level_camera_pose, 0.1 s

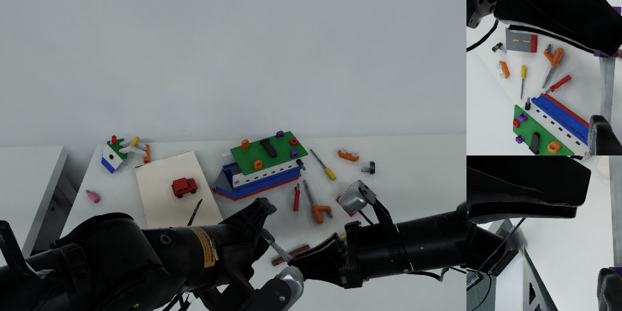R 84 400 165, -86 50 4, 41 65 64, 13. L 27 366 180, 56 69 45, -59 72 -36, 15. Camera 585, -2 73 68, 100 3 0
R521600291414550504541565564013 L507592295556569545441572464015

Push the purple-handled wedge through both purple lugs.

R525604299422561514555556562000 L499591293554569549452573451015
